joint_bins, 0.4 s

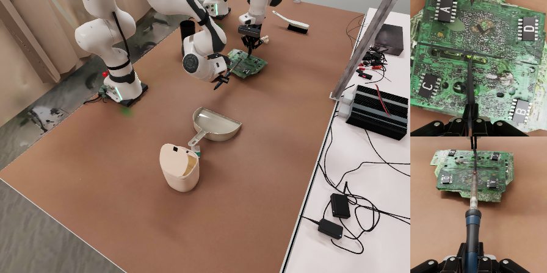R joints -21 19 40 -142 82 150 -146, 429 -258 81, 7 72 -69, 100 -8 1, 19. L joints -10 41 -40 -107 33 137 24, 449 61 68, 0 -6 -100, -100 0 0, 6. Camera 850 -1140 859, -32 52 -79, 87 50 -2

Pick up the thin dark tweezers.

128 129 128 128 128 128 128 1 128 129 128 129 128 128 128 0
